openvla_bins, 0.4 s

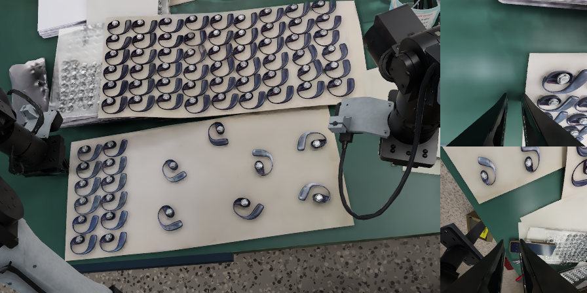R 268 7 609, 21 40 89, 26 -90 34, 26. L -337 47 852, 17 39 91, 98 -14 -12, 25. Camera 732, -20 -39 -90

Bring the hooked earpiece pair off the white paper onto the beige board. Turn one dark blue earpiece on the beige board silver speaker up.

128 128 128 128 128 128 66 128 127 127 128 128 128 62
